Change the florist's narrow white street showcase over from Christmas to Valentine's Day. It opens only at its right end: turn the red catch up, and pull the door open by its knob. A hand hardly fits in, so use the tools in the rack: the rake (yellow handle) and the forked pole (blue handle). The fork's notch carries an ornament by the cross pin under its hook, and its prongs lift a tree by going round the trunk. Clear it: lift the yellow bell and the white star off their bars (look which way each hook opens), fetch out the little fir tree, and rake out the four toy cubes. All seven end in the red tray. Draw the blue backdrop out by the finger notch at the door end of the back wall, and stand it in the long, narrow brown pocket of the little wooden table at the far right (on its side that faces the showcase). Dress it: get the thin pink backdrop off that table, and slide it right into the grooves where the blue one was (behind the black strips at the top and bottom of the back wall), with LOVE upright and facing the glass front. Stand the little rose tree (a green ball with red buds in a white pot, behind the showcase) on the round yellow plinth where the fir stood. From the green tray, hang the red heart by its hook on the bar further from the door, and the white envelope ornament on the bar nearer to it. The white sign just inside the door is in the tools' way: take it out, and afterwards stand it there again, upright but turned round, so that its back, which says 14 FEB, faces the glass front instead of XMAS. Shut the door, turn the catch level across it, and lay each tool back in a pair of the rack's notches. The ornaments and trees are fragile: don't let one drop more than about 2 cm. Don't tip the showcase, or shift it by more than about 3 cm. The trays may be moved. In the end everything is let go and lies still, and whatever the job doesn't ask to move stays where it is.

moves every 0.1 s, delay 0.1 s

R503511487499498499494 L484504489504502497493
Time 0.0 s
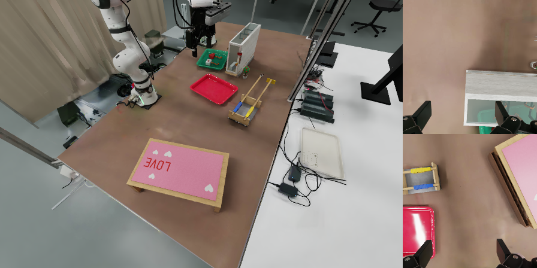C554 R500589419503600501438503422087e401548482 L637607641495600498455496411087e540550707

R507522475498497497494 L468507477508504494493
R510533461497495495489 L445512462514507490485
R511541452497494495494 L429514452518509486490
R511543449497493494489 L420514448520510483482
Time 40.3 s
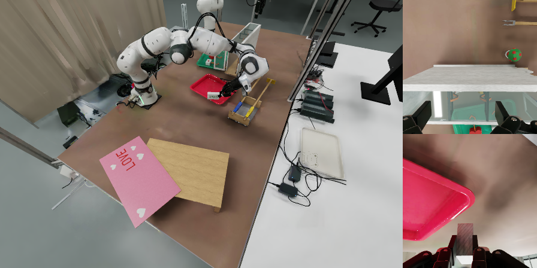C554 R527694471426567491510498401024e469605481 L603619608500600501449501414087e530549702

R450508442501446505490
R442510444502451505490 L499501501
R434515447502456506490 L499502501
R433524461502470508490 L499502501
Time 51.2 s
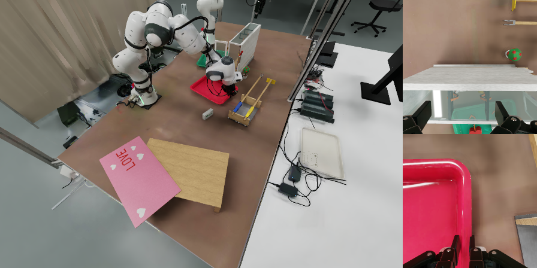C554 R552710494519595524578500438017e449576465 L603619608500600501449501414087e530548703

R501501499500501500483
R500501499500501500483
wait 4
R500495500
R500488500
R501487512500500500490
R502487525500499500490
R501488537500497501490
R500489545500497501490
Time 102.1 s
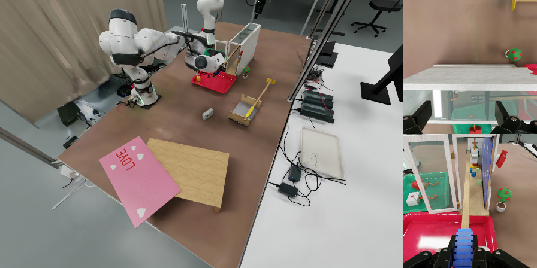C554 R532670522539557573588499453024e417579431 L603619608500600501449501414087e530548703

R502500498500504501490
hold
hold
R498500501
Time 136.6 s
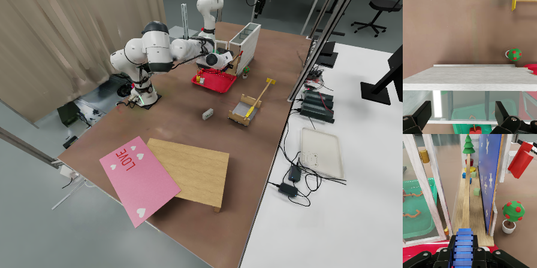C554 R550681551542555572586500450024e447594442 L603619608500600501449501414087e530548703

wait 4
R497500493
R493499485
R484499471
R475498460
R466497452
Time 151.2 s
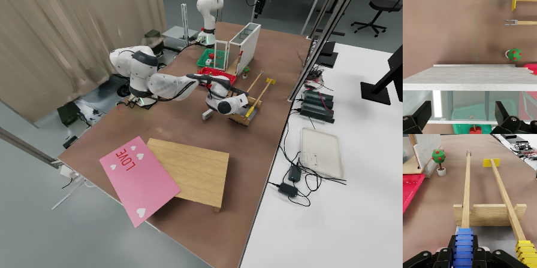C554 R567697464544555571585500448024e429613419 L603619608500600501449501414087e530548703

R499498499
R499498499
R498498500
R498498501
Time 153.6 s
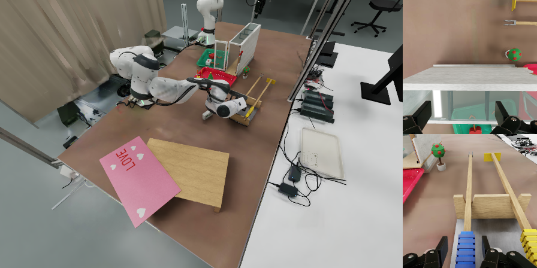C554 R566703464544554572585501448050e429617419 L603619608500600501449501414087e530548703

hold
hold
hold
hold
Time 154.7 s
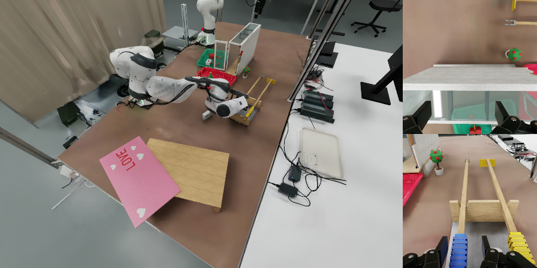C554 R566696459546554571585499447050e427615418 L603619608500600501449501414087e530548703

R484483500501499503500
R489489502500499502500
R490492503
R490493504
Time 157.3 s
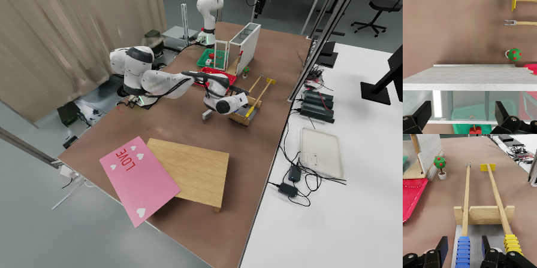C554 R566686455544555571585501447050e426609419 L603619608500600501449501414087e530548703

R539502465493501504500
R533517469493501504500
R523524477494500503500
R516526482496500503500
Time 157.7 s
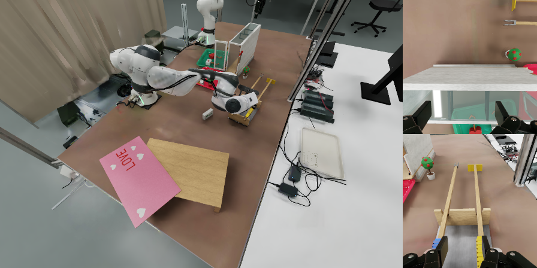C554 R576685447544559568584500446050e434609423 L603619608500600501449501414087e530548703

R511524486497500502500
R508523488
R506519490
R504517492
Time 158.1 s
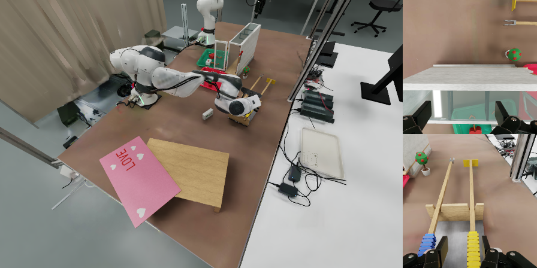C554 R578687445543560568584501446050e437612424 L603619608500600501449501414087e530548703

R503514494
R502514494497499501500
R502513495497499501500
R502514495497499501500
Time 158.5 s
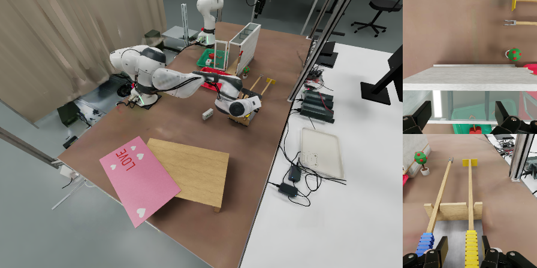C554 R578688444543560568584501446050e438613424 L603619608500600501449501414087e530548703

R502512496
R502508498
R501504499
hold
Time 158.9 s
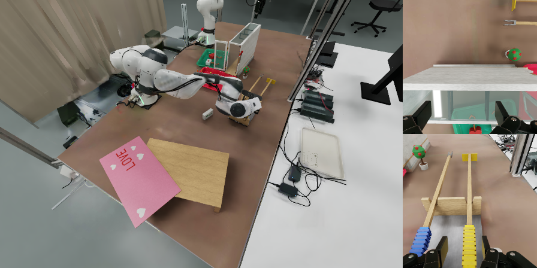C554 R579691444543561567584500446050e439614425 L603619608500600501449501414087e530548703

hold
R499498499
hold
hold
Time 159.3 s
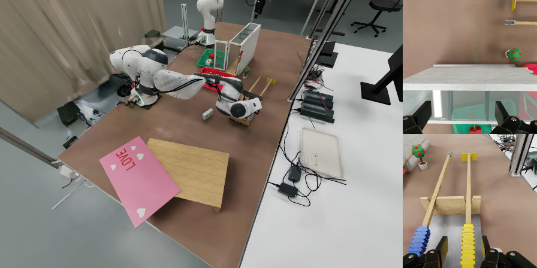C554 R579692443543561566584500446050e439615425 L603619608500600501449501414087e530548703

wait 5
R502509505
R506519509
R509529513
R513535515
R516533512
R517528509
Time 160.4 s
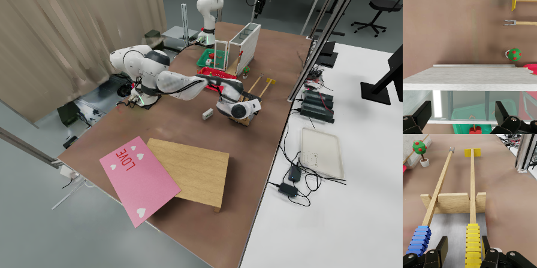C554 R579698448540562567585502447050e441617426 L603619608500600501449501414087e530548703

R515519504499501497500
R512511499499501497500
R510506496499501497500
R508505494499501497500
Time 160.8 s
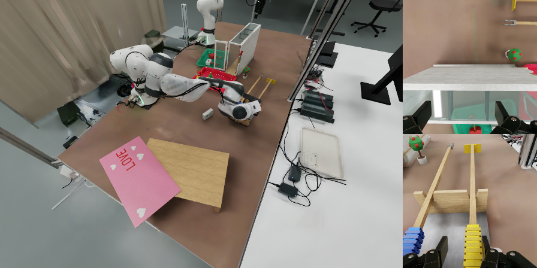C554 R582702450540562568585503447050e444621428 L603619608500600501449501414087e530548703

R506505495499501497500
R506505497499501497500
R505505498499501498460
R505504499499501499460
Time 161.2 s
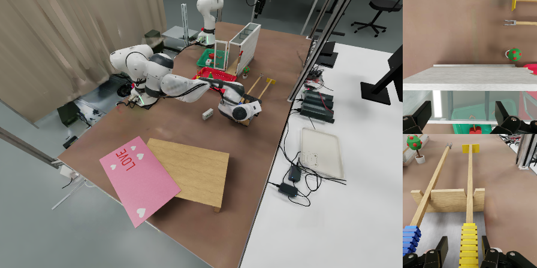C554 R582703449541562567585501447049e444621428 L603619608500600501449501414087e530548703

R503502500499501499460
R502500500499501499462
R500499500500500500471
R498499500500500500476
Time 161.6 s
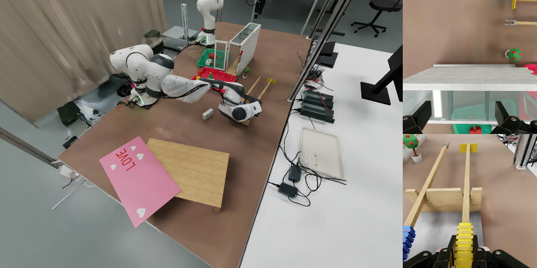C554 R584704449543561566584500446024e445622428 L603619608500600501449501414087e530548703

R498499500500500500476
R498499500500500500476
R498499500
R498499500
R498499500
R498499500
R497486501501500501490
R496472501
R494457501502500502490
R492444501503501502490
R479437487503500502490
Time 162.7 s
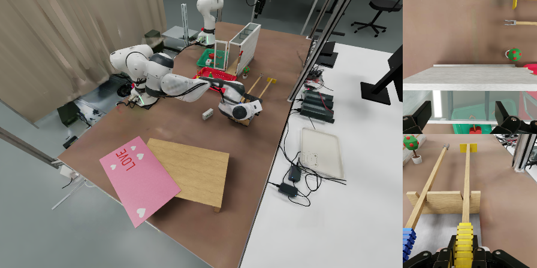C554 R584700448543562566584498446024e444620428 L603619608500600501449501414087e530548703

R466435474502499502490
R444442467502499502490
R428449466502499503490
R412462484503498503490
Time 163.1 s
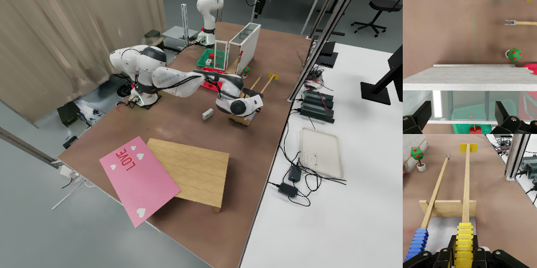C554 R578685439545562565584497445024e435610424 L603619608500600501449501414087e530548703

R402473503503497502490
R398482521502497502490
R396488530501497502490
R398491533
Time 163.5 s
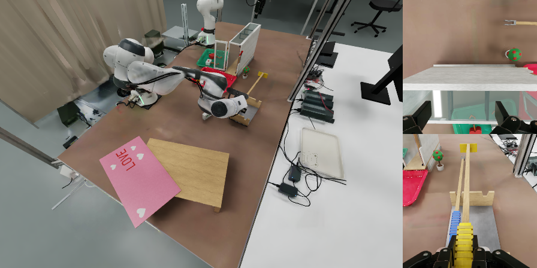C554 R549678434543561567585499447024e411597418 L603619608500600501449501414087e530548703

R399492532
R400495531
R401497530499499501490
R404506530
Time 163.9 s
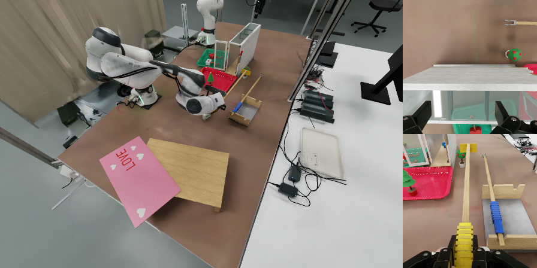C554 R524679440541560568585500448024e390588419 L603619608500600501449501414087e530548703

R408513530
R434516539
R458515547498499500490
R488508547
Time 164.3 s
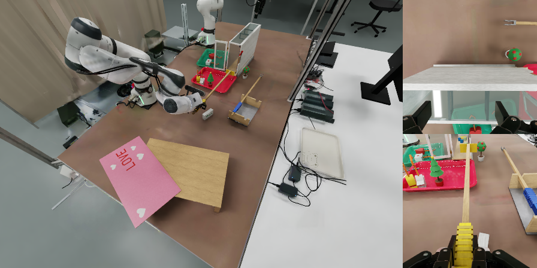C554 R496685449541560569585501448024e372582426 L603619608500600501449501414087e530548703

R507501542498498500490
R514496530
R516494521
R514493514
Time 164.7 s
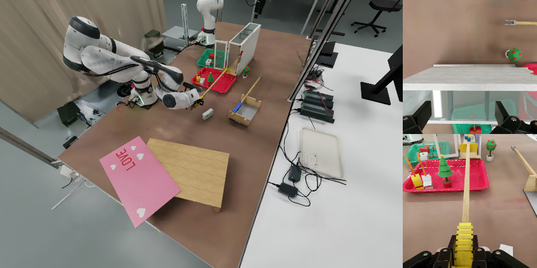C554 R495688460540560569586500450024e370582426 L603619608500600501449501414087e530548703

R513492510
R510492506
R508492503
R507491502
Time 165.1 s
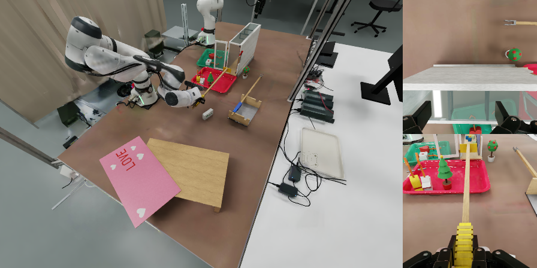C554 R497688463540561569587499450024e373582426 L603619608500600501449501414087e530548703

R507491501
R506493501
R504495500
R502498499
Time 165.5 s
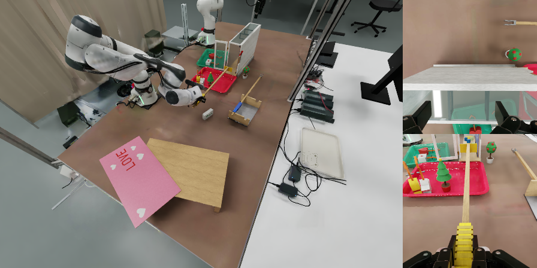C554 R498686463540561568586500449024e373581426 L603619608500600501449501414087e530548703

R501499498
R501500498
hold
hold
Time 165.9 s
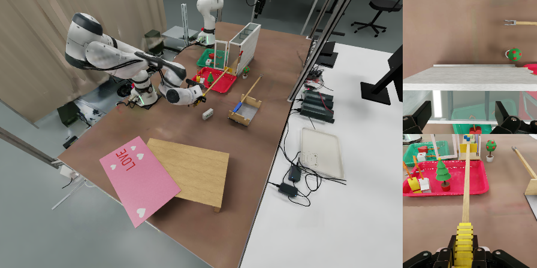C554 R499686463540562568586500449024e374579427 L603619608500600501449501414087e530548703

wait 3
R503499505
R505499509
R508499513
R510499515
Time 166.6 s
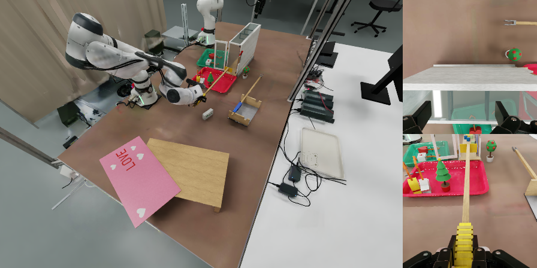C554 R499686464539562568586500450024e375579427 L603619608500600501449501414087e530548703

R510498516
R510498516
R508498515
R508498515
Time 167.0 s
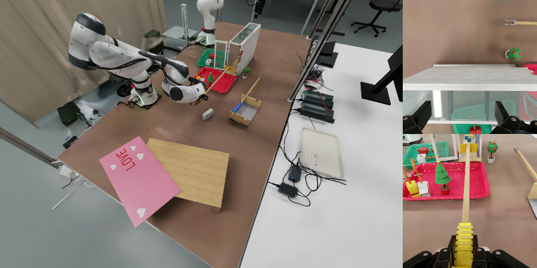C554 R502686468539562568587501450024e378579426 L603619608500600501449501414087e530548703

R507498514
R507498514
R506497512
R506497511
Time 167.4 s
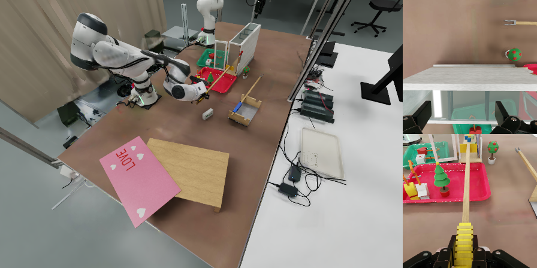C554 R504686471538562568587501450024e380579426 L603619608500600501449501414087e530548703

R504497508
R503497507
R502497505
R502497505
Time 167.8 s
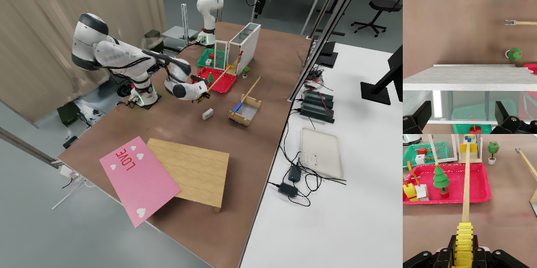C554 R505686472538563568587501450024e381579425 L603619608500600501449501414087e530548703

R502497504
R502497504
R501497504
R501497503
R500497502
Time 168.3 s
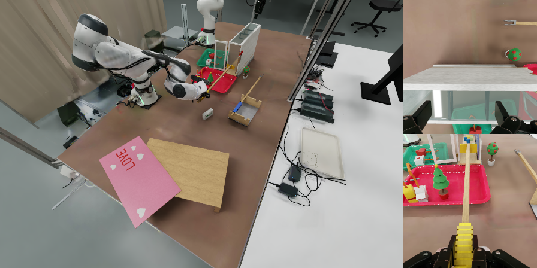C554 R505686473539562568586500450024e381580425 L603619608500600501449501414087e530548703

R499498500
R498499499
R498500498
R498500498
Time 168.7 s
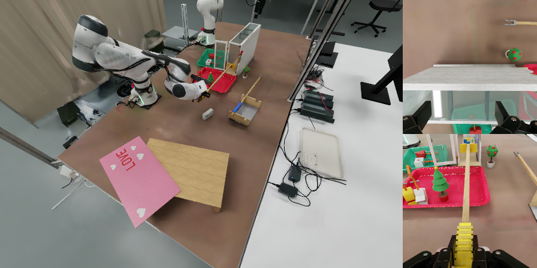C554 R505685474540561568586500449024e381581425 L603619608500600501449501414087e530548703

R498500499
hold
hold
hold
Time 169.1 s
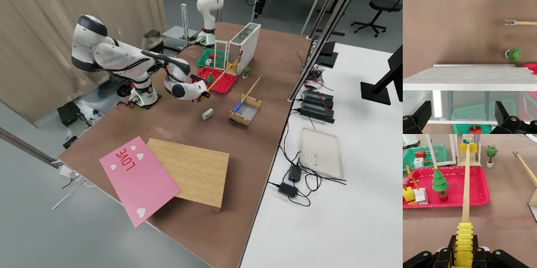C554 R505685474540561568586500449024e380581425 L603619608500600501449501414087e530548703

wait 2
R502501503
R503501506
R505501508
R508501510
R510501511
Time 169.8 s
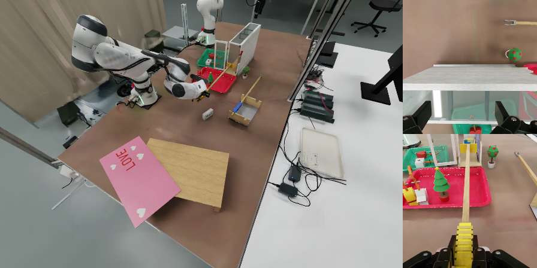C554 R505685475540561568586500450024e381581425 L603619608500600501449501414087e530548703

R511501512
R512502513
R512502513
R514502517
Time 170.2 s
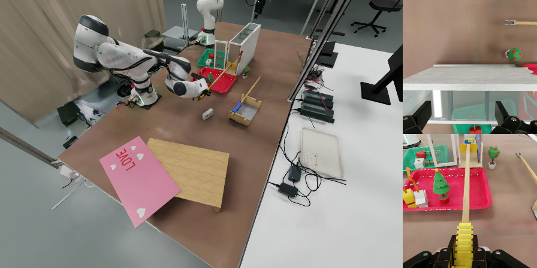C554 R507685478540561568587500450024e383581424 L603619608500600501449501414087e530548703

R516502520
R525502534
R533503547
R540504559
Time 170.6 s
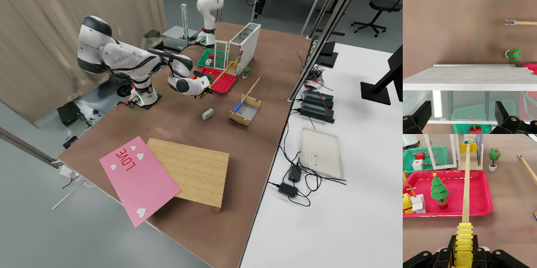C554 R512684486540561568586499450024e390582423 L603619608500600501449501414087e530548703

R543505564
R544507564
R545508561
R546508559
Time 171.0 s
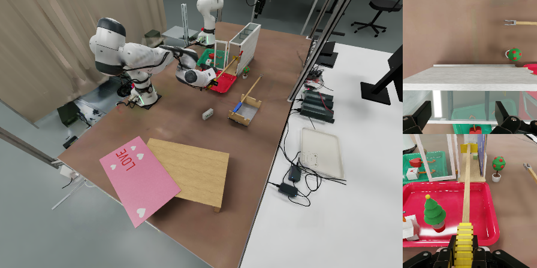C554 R521684503540561568587499450024e405584423 L603619608500600501449501414087e530548703

R546509559
R547509559
R547509559
R548509559
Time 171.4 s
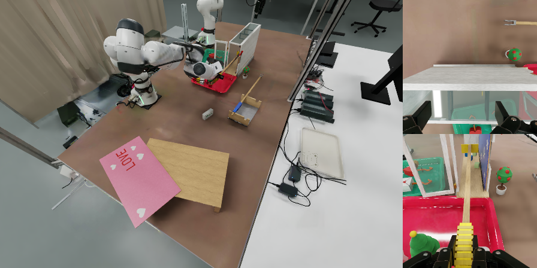C554 R532684522540561569587499450024e424586428 L603619608500600501449501414087e530548703

R548509559
R546511554
R544513550
R541515543
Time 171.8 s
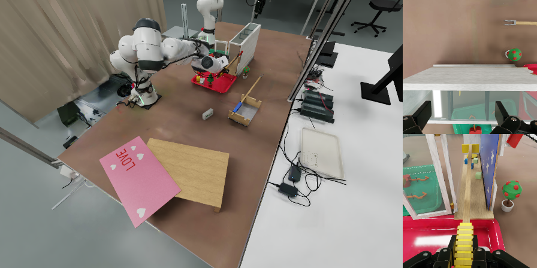C554 R543685543539560569587500451024e442590439 L603619608500600501449501414087e530548703

R538517538
R535520533
R533522530
R522525516498501499490
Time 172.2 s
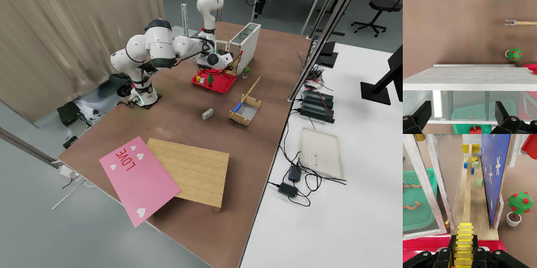C554 R551688555539560570587501451024e452593448 L603619608500600501449501414087e530548703

R511528502497500498490
R503529490497500498490
R498529483497499497490
R493523478498499497490
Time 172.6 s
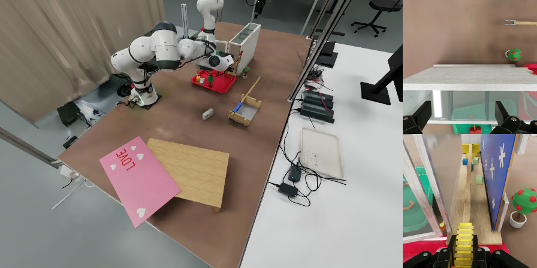C554 R552695555539561569587501450024e455598449 L603619608500600501449501414087e530548703

R488517474499499497490
R481511467498498498490
R475507462498496499490
R472502459498496499490
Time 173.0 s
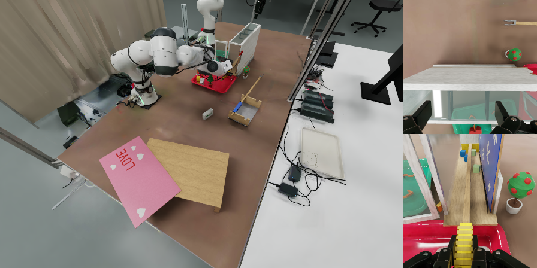C554 R549699549539561569587501450024e453600444 L603619608500600501449501414087e530548703

R470500457498496499490
R468500456498496499490
R466501456497496499490
R466501457497497499490
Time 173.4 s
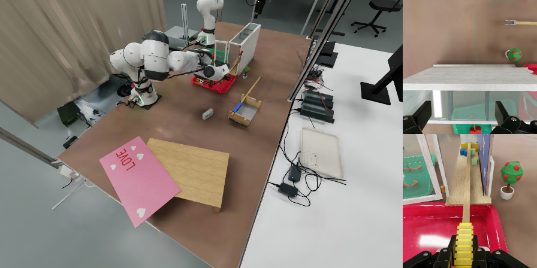C554 R543698536539560570587501450024e443600434 L603619608500600501449501414087e530548703

R465501458497497499490
R465501458497496500490
R465502457496496500490
R464502457496496500490
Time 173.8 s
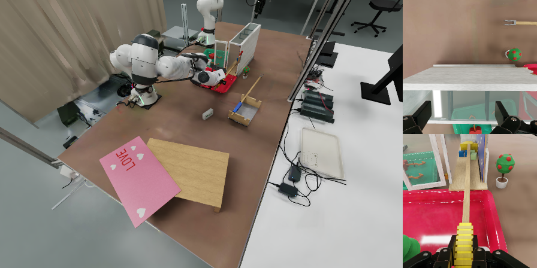C554 R535698523540559570586501450024e432600425 L603619608500600501449501414087e530548703

R464502457496496500490
R463503458496496500490
R463503458496496500490
R463503458495496500490
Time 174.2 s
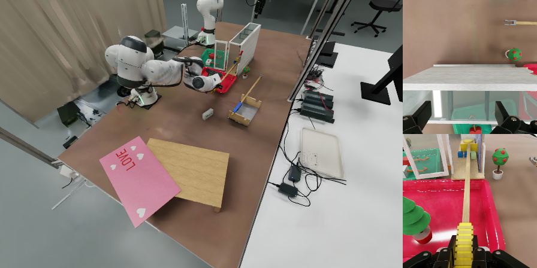C554 R527698508541559570586500449024e417598419 L603619608500600501449501414087e530548703

R463503458495496501490
R463503458495496501490
R464504459496496501490
R466504462496496501490
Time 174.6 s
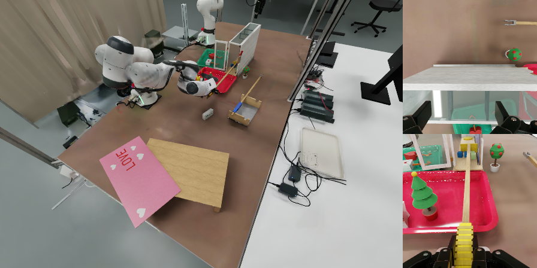C554 R520698497541559570586500449024e405597416 L603619608500600501449501414087e530548703

R468504466496496501490
R471504470496496501490
R474504474496495501490
R476504474496495501490
